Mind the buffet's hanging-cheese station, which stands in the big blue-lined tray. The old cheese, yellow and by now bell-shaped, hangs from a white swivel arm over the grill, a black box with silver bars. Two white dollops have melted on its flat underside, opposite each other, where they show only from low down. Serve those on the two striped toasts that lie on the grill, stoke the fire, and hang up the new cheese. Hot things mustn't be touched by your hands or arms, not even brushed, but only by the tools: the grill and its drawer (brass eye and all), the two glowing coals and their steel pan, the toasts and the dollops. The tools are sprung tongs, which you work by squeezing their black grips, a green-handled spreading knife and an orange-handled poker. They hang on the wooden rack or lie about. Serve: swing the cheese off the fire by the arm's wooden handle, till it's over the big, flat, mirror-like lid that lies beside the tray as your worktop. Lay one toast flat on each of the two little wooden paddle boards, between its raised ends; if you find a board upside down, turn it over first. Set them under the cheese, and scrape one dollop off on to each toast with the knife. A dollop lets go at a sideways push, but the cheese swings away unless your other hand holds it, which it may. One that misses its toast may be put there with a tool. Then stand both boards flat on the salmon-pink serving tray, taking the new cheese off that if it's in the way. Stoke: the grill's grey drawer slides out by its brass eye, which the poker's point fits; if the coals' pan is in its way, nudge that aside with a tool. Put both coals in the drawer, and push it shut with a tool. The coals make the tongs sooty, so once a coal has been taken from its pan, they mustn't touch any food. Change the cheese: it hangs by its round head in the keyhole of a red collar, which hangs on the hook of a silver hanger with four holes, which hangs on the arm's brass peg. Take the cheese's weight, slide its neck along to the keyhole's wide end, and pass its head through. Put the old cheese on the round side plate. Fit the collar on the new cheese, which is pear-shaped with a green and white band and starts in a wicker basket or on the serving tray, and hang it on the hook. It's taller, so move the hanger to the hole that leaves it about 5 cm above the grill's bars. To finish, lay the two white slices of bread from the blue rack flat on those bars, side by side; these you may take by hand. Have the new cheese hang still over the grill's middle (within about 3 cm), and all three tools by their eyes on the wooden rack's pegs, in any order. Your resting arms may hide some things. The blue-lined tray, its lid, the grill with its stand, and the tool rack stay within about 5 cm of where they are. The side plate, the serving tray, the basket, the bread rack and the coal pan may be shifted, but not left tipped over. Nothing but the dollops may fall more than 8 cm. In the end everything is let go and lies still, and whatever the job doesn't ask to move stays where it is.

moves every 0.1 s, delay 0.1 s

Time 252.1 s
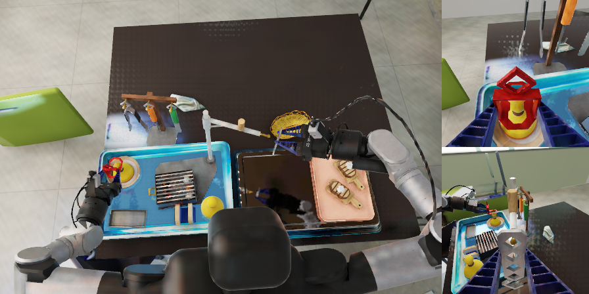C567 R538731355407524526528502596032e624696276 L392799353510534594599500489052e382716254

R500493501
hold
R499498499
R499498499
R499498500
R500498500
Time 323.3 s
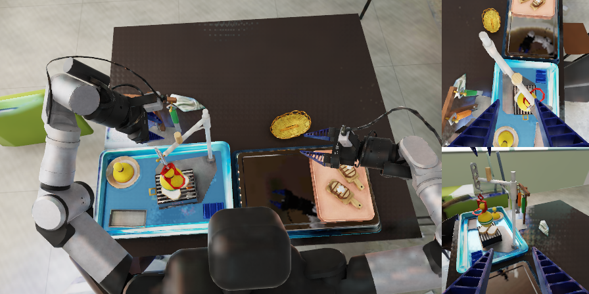C567 R558735350407524527527499596055e625692269 L456714352557582509516500401050e407688293

hold
hold
hold
hold
hold
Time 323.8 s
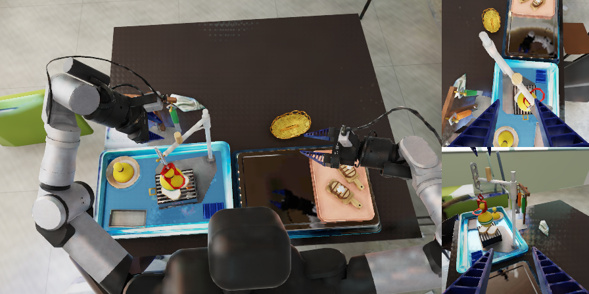C567 R558735350407524527527499596055e625692269 L456714352557582509515500401050e407688293

hold
hold
hold
hold
hold
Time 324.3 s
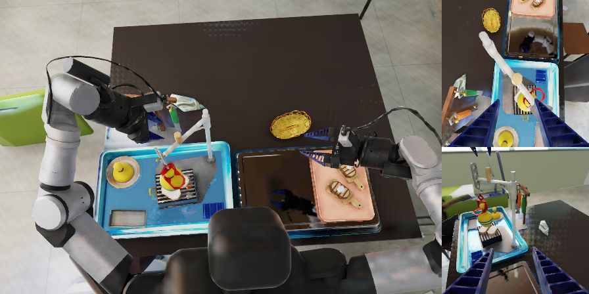C567 R558735350407524527527499596055e625692269 L456714352557582509515500401050e407688293

hold
hold
hold
hold
hold
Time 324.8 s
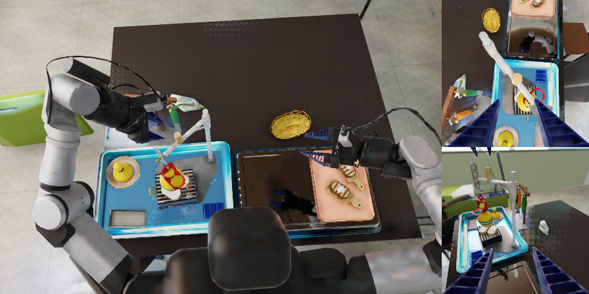C567 R558735350407524527527499596055e625692269 L456714352557582509515500401050e407688293

done
